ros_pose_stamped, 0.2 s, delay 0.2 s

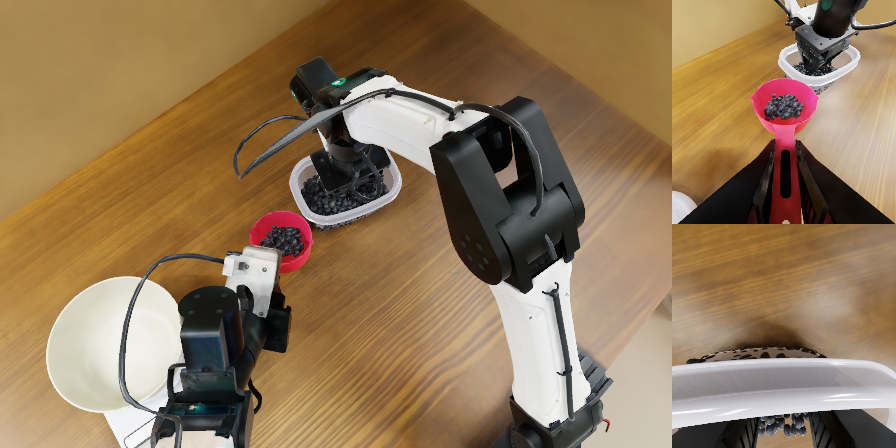R 435 -344 26, 9 -16 -98, -32 -94 12, 28. L 374 -128 84, 48 -67 -56, -81 -58 0, 19. Camera 145 -44 745, 32 -29 -90, -68 -74 0
right_pose: {position: {x: 0.4353, y: -0.3435, z: 0.0255}, orientation: {x: 0.983, y: -0.157, z: 0.055, w: 0.071}}
right_gripper: {position: 0.0280}
left_pose: {position: {x: 0.3743, y: -0.1278, z: 0.0842}, orientation: {x: 0.786, y: -0.404, z: 0.416, w: 0.214}}
left_gripper: {position: 0.0186}

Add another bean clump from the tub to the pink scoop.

right_pose: {position: {x: 0.4369, y: -0.3428, z: 0.0297}, orientation: {x: 0.983, y: -0.158, z: 0.059, w: 0.066}}
right_gripper: {position: 0.0189}
left_pose: {position: {x: 0.3742, y: -0.1277, z: 0.0840}, orientation: {x: 0.786, y: -0.403, z: 0.416, w: 0.214}}
left_gripper: {position: 0.0000}
